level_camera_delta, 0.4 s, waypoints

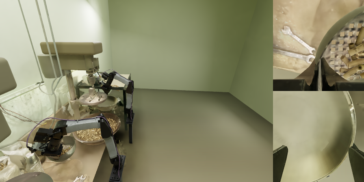R -345 613 1369, -47 88 4, 8 0 100, 87. L -502 700 564, -45 89 -2, -25 -11 96, 4. Camera 926, 0 39 92, 100 0 0

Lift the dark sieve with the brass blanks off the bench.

L500497502500501501496
